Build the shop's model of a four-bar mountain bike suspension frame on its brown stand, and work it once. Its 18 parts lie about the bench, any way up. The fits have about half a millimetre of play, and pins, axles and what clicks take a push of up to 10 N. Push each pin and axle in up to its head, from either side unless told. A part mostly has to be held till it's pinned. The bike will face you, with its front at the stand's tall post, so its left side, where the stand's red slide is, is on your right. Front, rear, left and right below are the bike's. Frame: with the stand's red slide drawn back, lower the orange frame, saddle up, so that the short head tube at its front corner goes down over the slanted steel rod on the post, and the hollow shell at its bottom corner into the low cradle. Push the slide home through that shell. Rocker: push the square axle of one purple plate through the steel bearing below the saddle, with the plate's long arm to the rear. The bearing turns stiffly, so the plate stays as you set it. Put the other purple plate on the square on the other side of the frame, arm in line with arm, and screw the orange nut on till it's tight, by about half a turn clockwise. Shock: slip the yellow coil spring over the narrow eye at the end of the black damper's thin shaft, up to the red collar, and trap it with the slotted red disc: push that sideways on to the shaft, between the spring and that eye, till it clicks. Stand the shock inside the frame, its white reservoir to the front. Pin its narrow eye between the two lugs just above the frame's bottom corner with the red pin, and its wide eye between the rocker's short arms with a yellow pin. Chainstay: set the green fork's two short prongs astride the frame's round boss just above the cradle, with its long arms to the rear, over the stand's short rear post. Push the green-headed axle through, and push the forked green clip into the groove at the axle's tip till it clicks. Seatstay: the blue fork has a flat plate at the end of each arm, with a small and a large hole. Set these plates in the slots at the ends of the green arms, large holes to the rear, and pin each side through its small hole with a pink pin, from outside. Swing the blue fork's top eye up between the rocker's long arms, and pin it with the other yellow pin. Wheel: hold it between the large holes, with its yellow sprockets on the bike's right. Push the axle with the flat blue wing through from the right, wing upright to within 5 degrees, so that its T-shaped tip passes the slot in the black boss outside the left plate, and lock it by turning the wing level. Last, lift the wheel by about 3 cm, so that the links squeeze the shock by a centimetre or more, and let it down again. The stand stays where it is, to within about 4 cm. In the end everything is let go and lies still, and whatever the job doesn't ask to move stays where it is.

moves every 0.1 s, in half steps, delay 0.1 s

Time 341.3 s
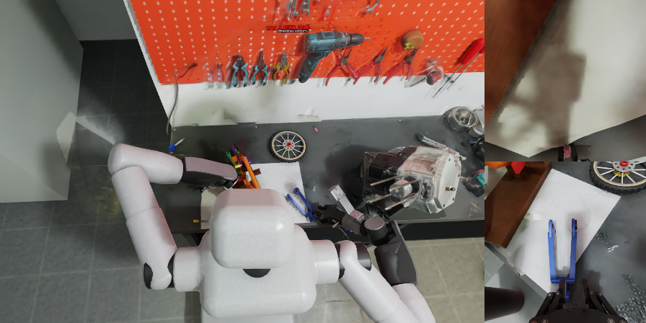C562 R571777349452572550578509562023e609713237 L457786380460587528445502416010e422678347

L503508497
L503508500
L503506500
hold
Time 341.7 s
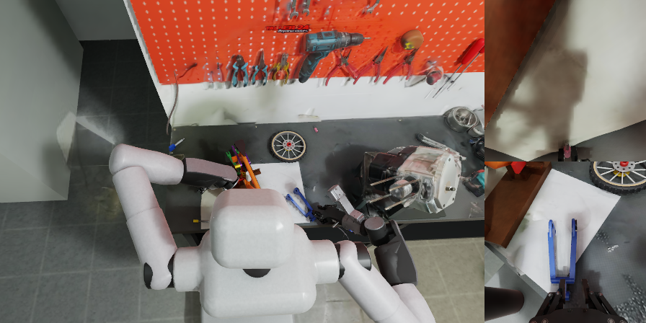C562 R571777349452572550578509562023e609713237 L457787380460587528445502416010e423679347

L500500500
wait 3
R492512509
R486522517
R486524517
R489520514501500498500
